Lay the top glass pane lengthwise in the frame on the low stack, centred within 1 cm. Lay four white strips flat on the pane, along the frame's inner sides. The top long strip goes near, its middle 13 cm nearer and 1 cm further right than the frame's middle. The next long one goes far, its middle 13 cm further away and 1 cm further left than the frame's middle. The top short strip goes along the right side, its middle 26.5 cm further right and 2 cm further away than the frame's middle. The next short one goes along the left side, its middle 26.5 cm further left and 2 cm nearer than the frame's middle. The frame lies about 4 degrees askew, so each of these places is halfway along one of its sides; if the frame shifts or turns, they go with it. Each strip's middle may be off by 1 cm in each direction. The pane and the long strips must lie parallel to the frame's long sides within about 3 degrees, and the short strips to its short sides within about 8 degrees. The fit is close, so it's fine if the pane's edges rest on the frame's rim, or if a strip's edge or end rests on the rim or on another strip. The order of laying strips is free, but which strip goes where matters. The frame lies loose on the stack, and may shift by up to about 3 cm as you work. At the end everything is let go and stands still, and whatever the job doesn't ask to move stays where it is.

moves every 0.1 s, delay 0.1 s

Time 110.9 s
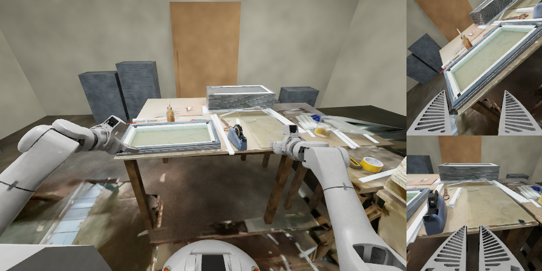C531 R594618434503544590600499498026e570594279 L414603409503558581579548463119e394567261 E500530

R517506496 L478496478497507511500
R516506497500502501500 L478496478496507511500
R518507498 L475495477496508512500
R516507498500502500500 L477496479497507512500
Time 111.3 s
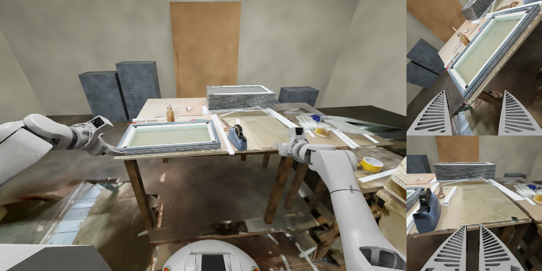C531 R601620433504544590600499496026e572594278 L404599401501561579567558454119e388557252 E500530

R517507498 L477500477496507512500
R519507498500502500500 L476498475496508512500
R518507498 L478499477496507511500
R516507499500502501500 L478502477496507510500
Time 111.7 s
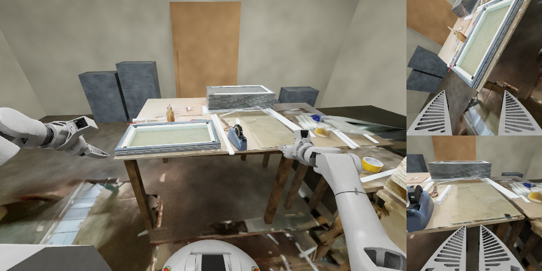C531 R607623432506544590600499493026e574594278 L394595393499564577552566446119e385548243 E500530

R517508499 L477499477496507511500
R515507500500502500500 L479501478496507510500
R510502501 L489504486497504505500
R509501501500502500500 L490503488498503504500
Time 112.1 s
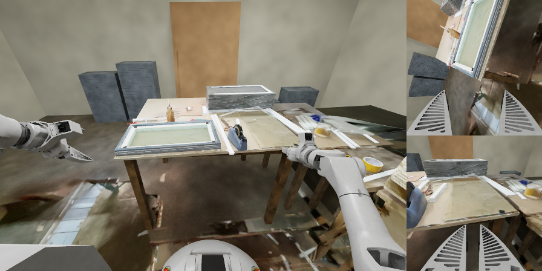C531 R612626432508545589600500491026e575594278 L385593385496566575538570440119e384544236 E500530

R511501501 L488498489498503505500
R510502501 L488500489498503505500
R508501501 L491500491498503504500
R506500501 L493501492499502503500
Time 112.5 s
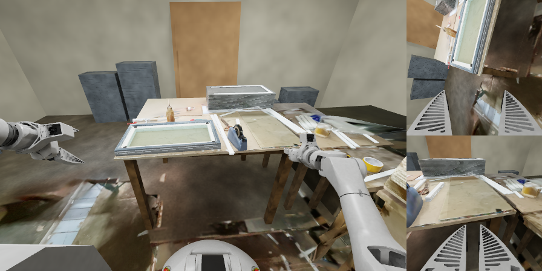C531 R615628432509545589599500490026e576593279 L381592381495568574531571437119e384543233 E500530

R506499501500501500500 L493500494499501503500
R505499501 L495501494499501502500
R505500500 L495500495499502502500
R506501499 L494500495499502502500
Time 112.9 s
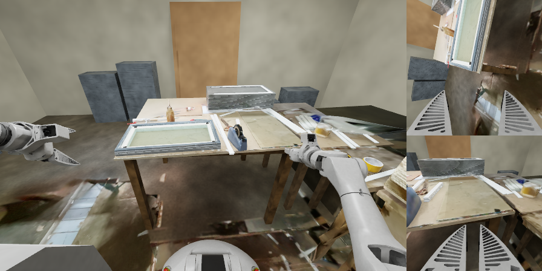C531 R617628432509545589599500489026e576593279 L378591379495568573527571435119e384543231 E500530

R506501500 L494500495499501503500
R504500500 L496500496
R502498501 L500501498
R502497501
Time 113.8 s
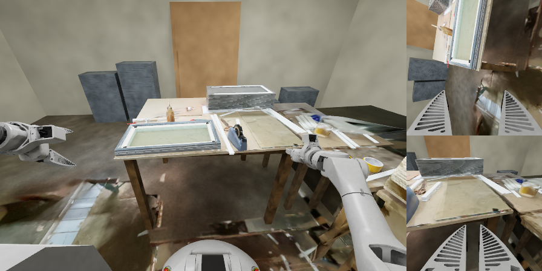C531 R618628432510545589599500489026e577593280 L377591378493569572524572434119e384542230 E500530

B510500501
B515500501
B519500501
B521499501
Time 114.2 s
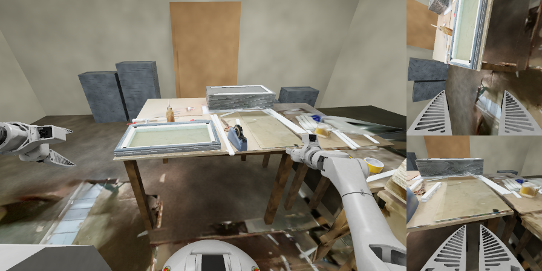C531 R615630430511545589599500488026e571594278 L372593378494569572524571434119e378544230 E500530

B521499502
B521499502
B521499502
B521499502
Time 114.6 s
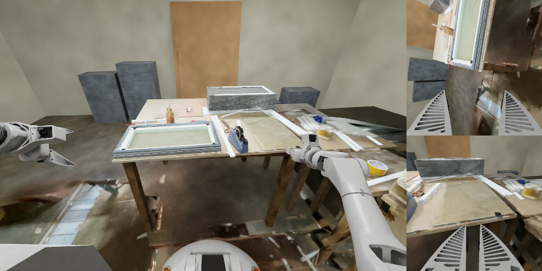C530 R617628430511545589599500488026e573593278 L375591379494569572523571434119e380542232 E500530

B522499502
B522499502
B522499502
B522499502
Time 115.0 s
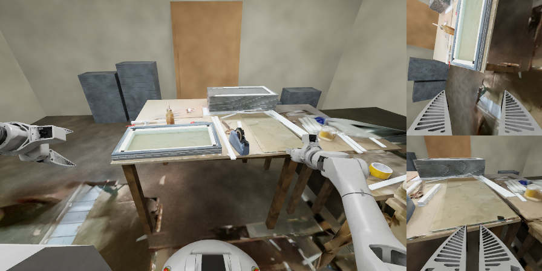C530 R617627432511545589599500487026e573592280 L374590382495569572523571434119e380542234 E500530

B522499502
B521499502
B521499501
B521499501
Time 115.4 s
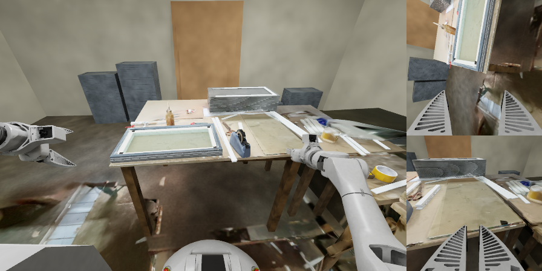C531 R615628434512545589599500487026e570593282 L372591384495569572523571434119e376542236 E500530

B521499502
B522499502
B522499502
B522499502
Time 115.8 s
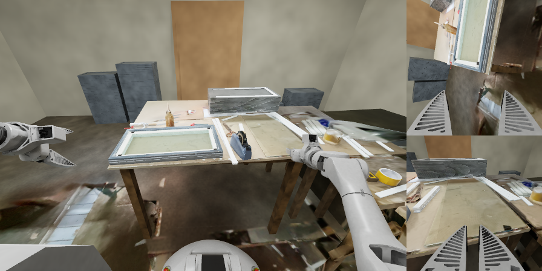C531 R621633430510545589599500488026e578598277 L379596377494569572524571434119e386548229 E500530

B522499502
B521499502
B521499502
B521499502
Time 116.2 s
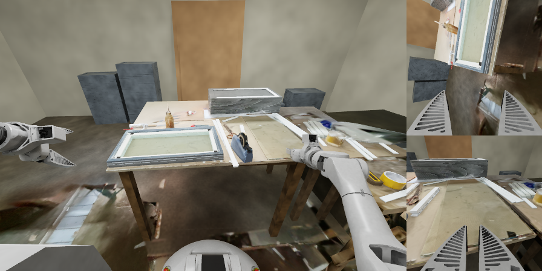C530 R616628432511545589599500488026e573593279 L373591380494569572524571434119e380542232 E500530

B521499502
B522499501
B522499501
B522499502
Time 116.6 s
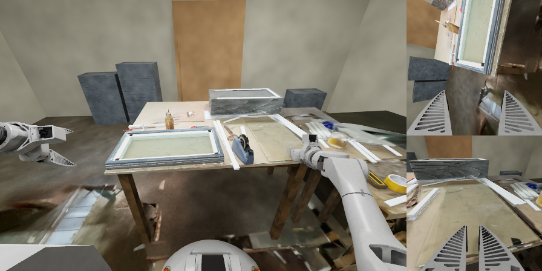C531 R617629430511545589599500488026e573594278 L374592379495569572523571434119e380543231 E500530

B522499502
B521499502
B521499502
B521499502
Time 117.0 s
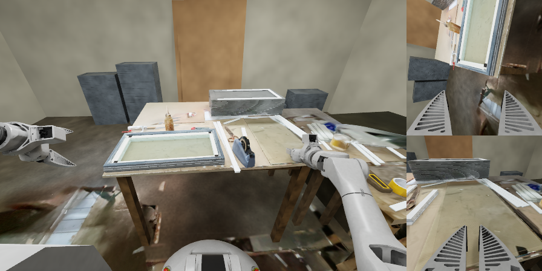C531 R620630428512545589599500487026e576594276 L377593379495569572523571434119e382544231 E500530

B521499502
B522499502
B522499502
B522499502
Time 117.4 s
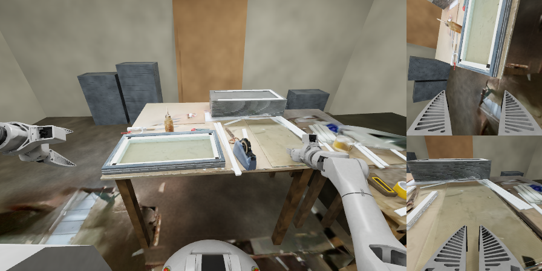C530 R613630431511545589599500488026e570595278 L371593379494569572523571434119e377544231 E500530

B522499501
B521499502
B521499502
B521499502
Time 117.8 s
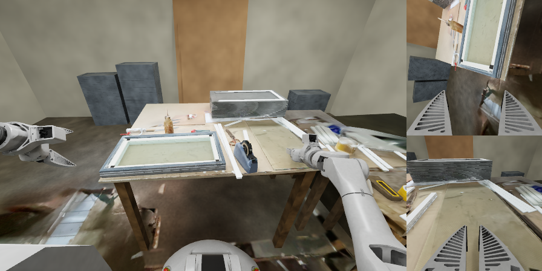C530 R618629431511545589599500487026e574593279 L375592381495569572523571434119e380543233 E500530

B521499502
B522499502
B522499502
B522499502
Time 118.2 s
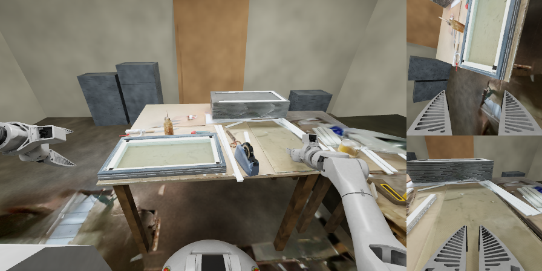C531 R620630433511545589599500488026e577595281 L378593382494569572523571434119e384545234 E500530

B522499502
B521499502
B521499501
B521500501
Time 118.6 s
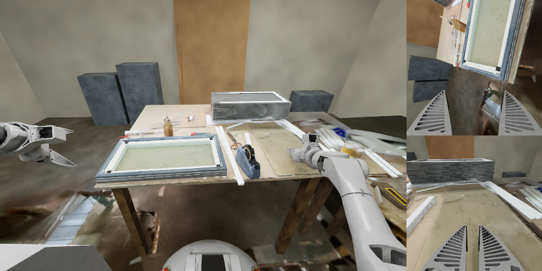C531 R614631426511545589599500488026e570595274 L372594375494569572523571434119e377545227 E500530

B521500502
B522500502
B522500502
B522500502
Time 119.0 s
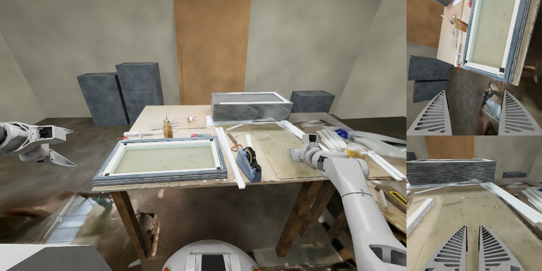C531 R618629431512545589599500487026e574594279 L375592381495569572523571434119e380543233 E500530

B522500502
B521500502
B521500502
B516500501
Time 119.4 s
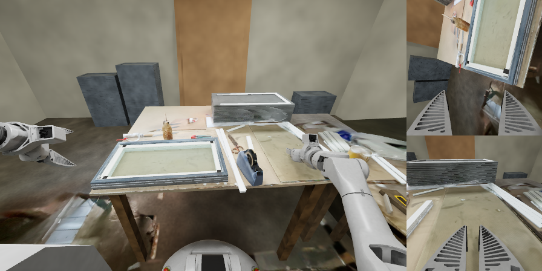C530 R618627433511545589599500488026e575591280 L376589381494569572523571434119e382541233 E500530

B511501501
B507501501
hold
hold
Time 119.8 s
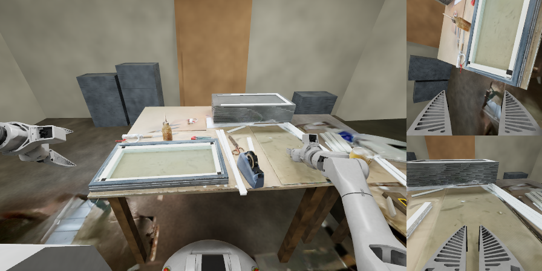C531 R616631426513545588599500486026e569596274 L372594379496569573522571434119e375545231 E500530

hold
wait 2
R499507501
R497513502500501501500
R496514503
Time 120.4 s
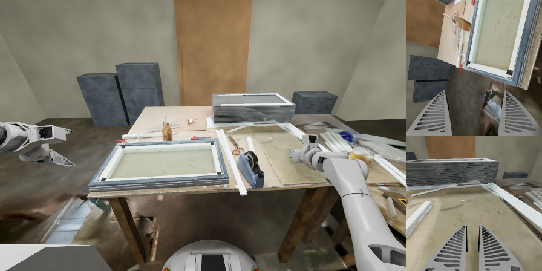C530 R617630429511545589599500487026e573593277 L374591379495569572523571434119e380542231 E500530

R496511503
R497507504
R497506503
R497504503
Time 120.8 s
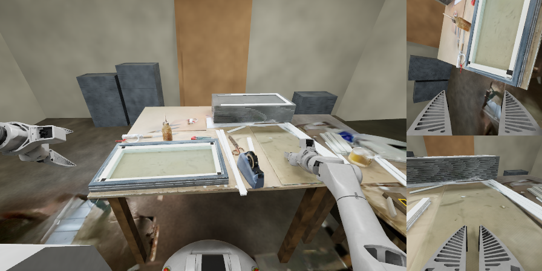C530 R616635430511545588599501487026e571593277 L374591379495569572523571434119e380542231 E500530

R497504503
R498503502
R499503501
R499504501
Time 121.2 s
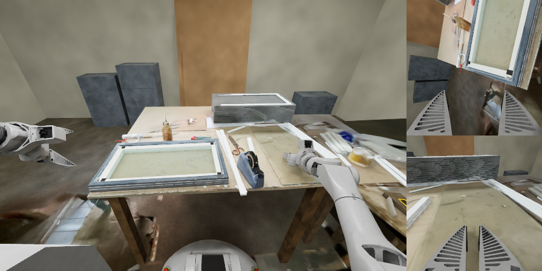C530 R615636431512545589599501486026e571593278 L374591379495569572523571434119e380543231 E500530

R499505500
R498505500
R498505499
R498505499
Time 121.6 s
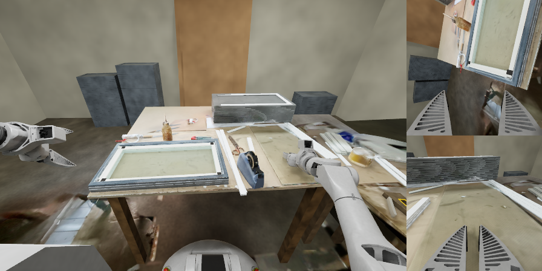C530 R615636431512544589599501486026e571593278 L374591379495569572523571434119e380543231 E500530

R498505499
R498505499
R498505499
R498505499
R498505498
R498505498
R499507499
R500510499
R501510496
R502510493
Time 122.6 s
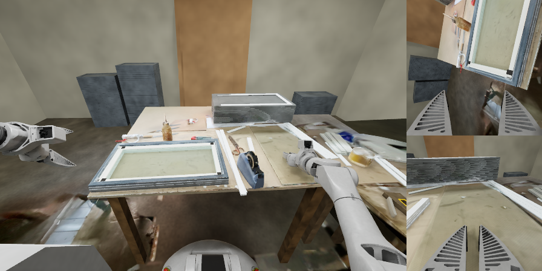C531 R614639428513543589599501485026e567596275 L372594379496569573522571434119e375545231 E500530

R503510489498499500500
R504509487
R506510486498499500500
R506510485
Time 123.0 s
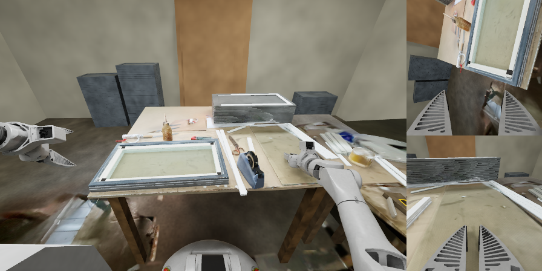C531 R615639426512543590599501487026e568596273 L372594379496569573522571434119e375545231 E500530

R507510483498499500500
R507510482
R508510481498499499500
R508510481
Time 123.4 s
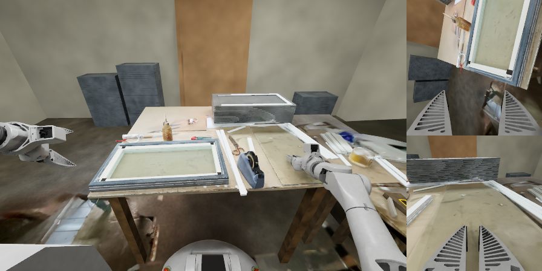C531 R616639422510543590599501488026e570598269 L372594379496569573522571434119e375545231 E500530

R508510480498499500500
R508510481
R508510481497499500500
R508510481497498500500
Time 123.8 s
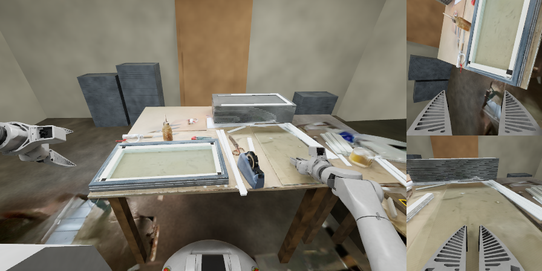C531 R618639416508542590600501490026e572599264 L372594379496569573522571434119e375545231 E500530

R508510480
R508510480
R507510481498499500500
R507510481
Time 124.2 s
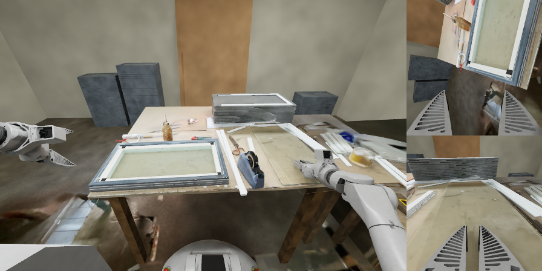C531 R620639410506543590600501492026e574600259 L372594379496569573522571434119e375545231 E500530

R508510481498499499500
R508510481
R508510481497499500500
R508510481
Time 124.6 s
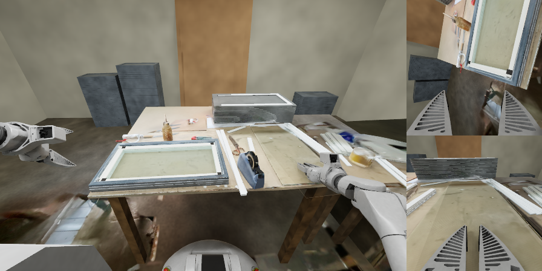C531 R622639405505542590600501494026e576600254 L372594379496569573522571434119e375545231 E500530

R508510481498499500500
R507510481
R507510481498499500500
R507510481497499500500
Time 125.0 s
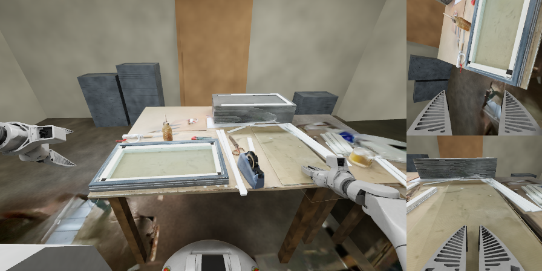C531 R624639400503542591600501496026e578600250 L372594379496569573522571434119e375545231 E500530

R508510481497499500500
R508510481498499500500
R507510481498499500500
R507510481
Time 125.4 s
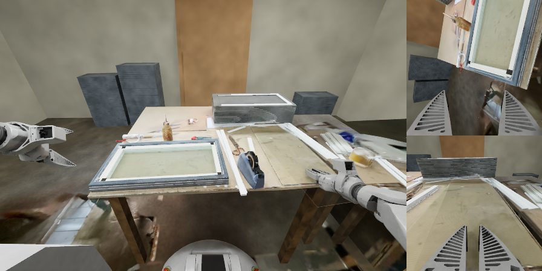C531 R626639394501542591600501499026e579600246 L372594379496569573522571434119e375545231 E500530

R507510481497499500500
R507510481497498500500
R507510481
R508510481
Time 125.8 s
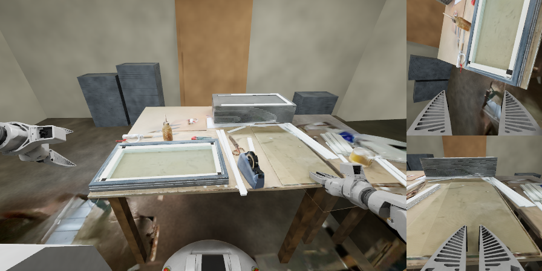C531 R628639389499543590600501501026e581600241 L372594379496569573522571434119e375545231 E500530

R508510481498499500500
R507510481
R507510481498499500500
R507510481
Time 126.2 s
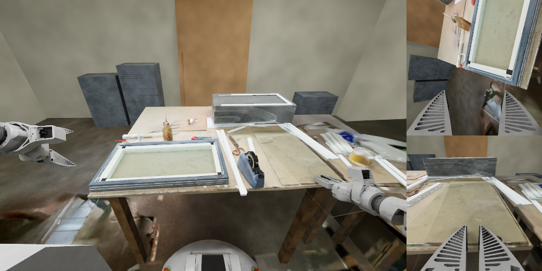C531 R630639383497543590600501503026e583599237 L372594379496569573522571434119e375545231 E500530

R507510482498499500500
R506510484
R506510486
R504510490
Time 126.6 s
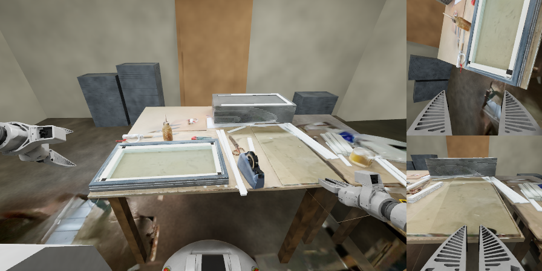C531 R632639378496542591600501504026e584599234 L372594379496569573522571434119e375545231 E500530

R503510491497500500500
R504510490
R505510488
R505510488498500500500
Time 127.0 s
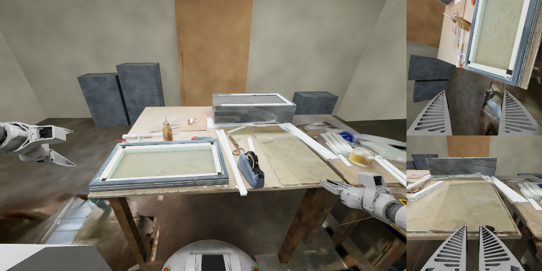C531 R633639376495543590600501505026e584598232 L372594379496569573522571434119e375545231 E500530

R504510490
R503510492
R502510494
R502510495
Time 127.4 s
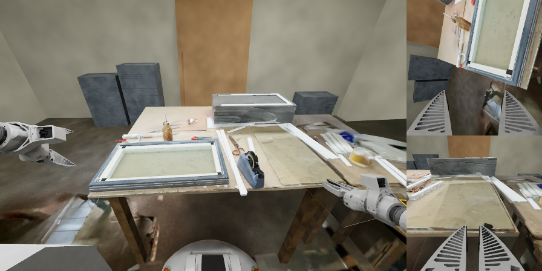C531 R633639375495542590600500506026e584598231 L372594379496569573522571434119e375545231 E500530

R502510495
R502510495
R502510495
R502510495
R502510495
R496500495498501497500
R491490495498503495500
R479487491500504491500
R472491487502506487500
R467496482503507485500
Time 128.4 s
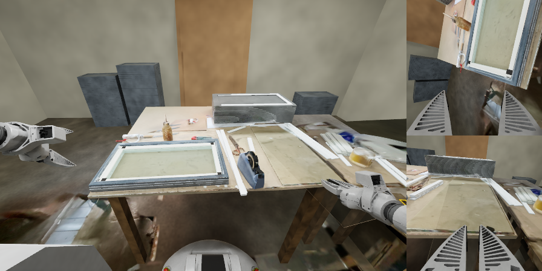C531 R629635373504543590599490501026e579598225 L372594379496569573522571434119e375545231 E500530

R467496481503507484500
R470496481503506484500
R473497482502506483500
R478499484501504482500
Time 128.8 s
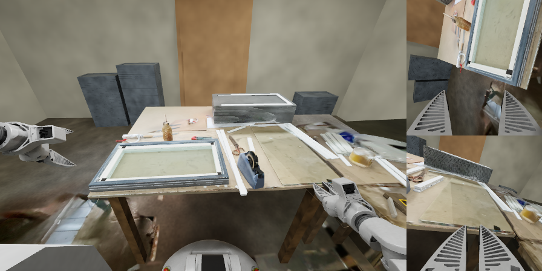C531 R616633366522537590594467490026e564597211 L372594379496569573522571434119e375545231 E500530

R482499485501503482500
R487500487500502481500
R489501489499501481500
R493503490498501480500
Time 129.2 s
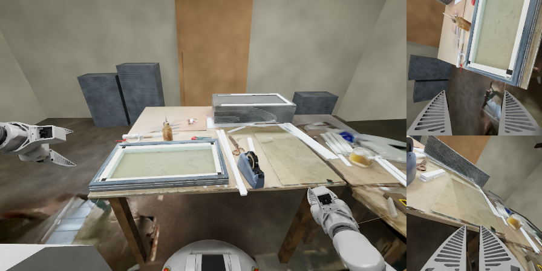C530 R612629365534529590581443488026e564591205 L374591379495569572523571434119e380543231 E500530

R494505490497501480500
R495506490497501481500
R496505490497500481500
R496504491497500480500
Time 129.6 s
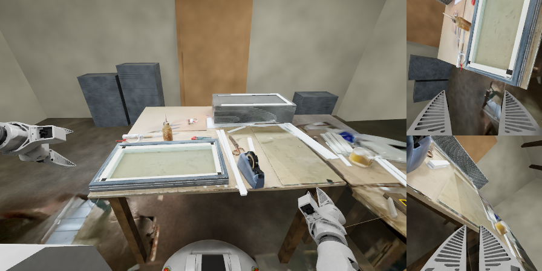C530 R609630361542521588562423489026e563589203 L374591379495569572523571434119e380543231 E500530

R495504491497501480500
R496506493497501480500
R497506494497501480500
R498508497497501480500
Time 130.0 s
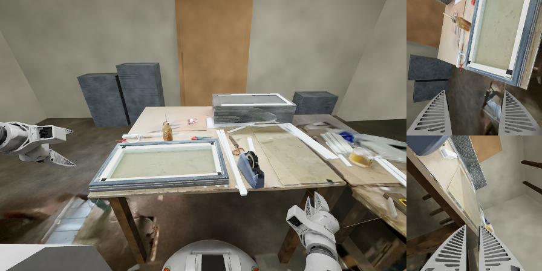C530 R606632358547512587538408492026e563590204 L374591379495569572523571434119e380543231 E500530

R499509499498501481500
R502509503498501483500
R503510507498501485500
R506508512498501488500
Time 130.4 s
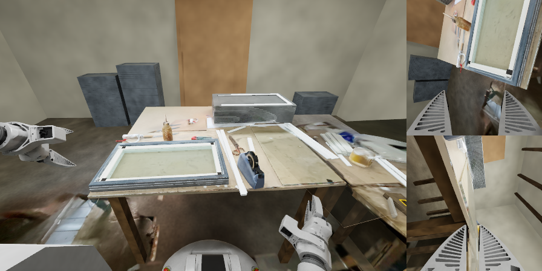C530 R606636357551503586513401496026e562592209 L374591379495569572523571434119e380543231 E500530

R507506516499500490500
R510502520500500493500
R511501523500500496500
R512498524
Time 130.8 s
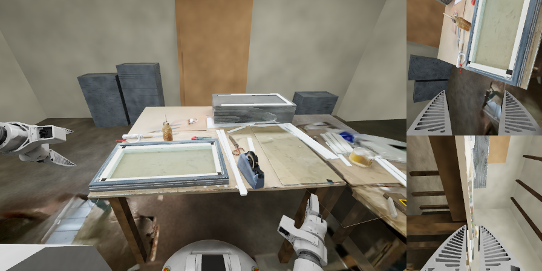C530 R610639363551499586502400498026e563596217 L374591379495569572523571434119e380543231 E500530

R513497522
R510497519
R505498512
R504498509
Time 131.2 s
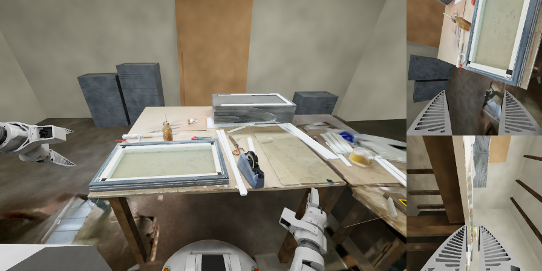C530 R614639370552499586501400498026e564598224 L374591379495569572523571434119e380543231 E500530

R504499509
R505499510
R504499509
R503498508
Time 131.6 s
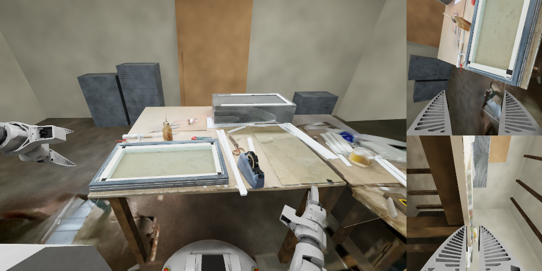C530 R616639372552499586501400498026e565598226 L374591379495569572523571434119e380543231 E500530

R503499508
R504499508
R503499507
R501499504
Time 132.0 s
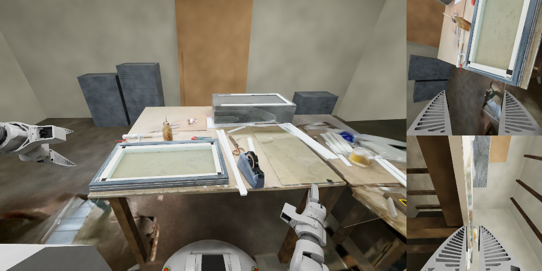C530 R617639375552498586501400498026e566599228 L374591379495569572523571434119e380543231 E500530

R500499503
R500499502
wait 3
R500499501500500500475
R500500501500500500475
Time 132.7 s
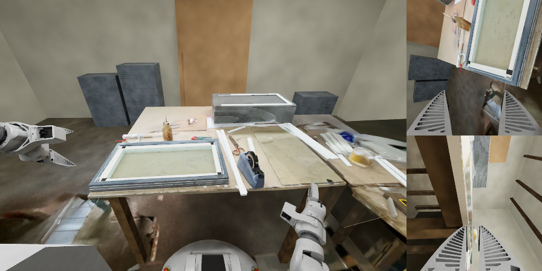C530 R617639375551498586501400498017e566599229 L374591379495569572523571434119e380543231 E500530

R500499500500500500492
hold
hold
hold
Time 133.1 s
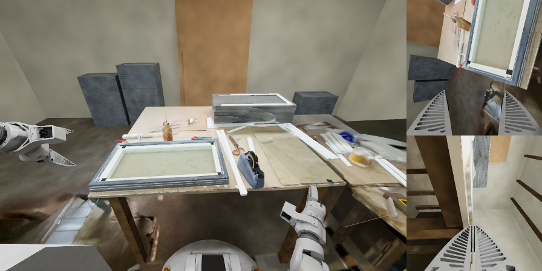C530 R617639376551499586501400498004e566599228 L374591379495569572523571434119e380543231 E500530

R500492500
R500484500501500499496
R500479499502500498496
R499478499502500497496
R498474501503499497496
